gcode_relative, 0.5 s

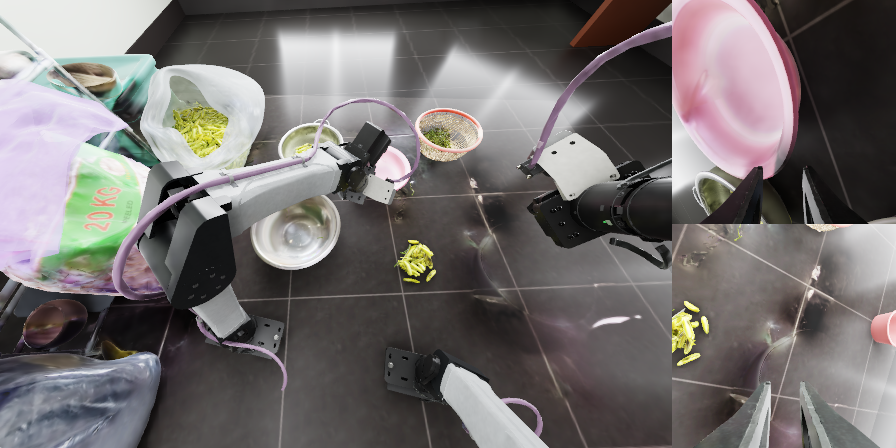R 297 -302 326, 56 -13 -82, 48 -75 45, 18. L 430 -4 143, 54 -14 -83, -82 17 -55, 23. Camera 68 -12 604, 43 11 -89, 20 -98 -3

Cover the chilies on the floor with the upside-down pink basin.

T1 G91 G1 X0.0 Y0.0 Z0.0 A0.0 B0.0 C0.0 S18.4
T2 G91 G1 X-0.1 Y-9.1 Z-7.5 A-0.2 B-0.1 C-0.3 S23.4
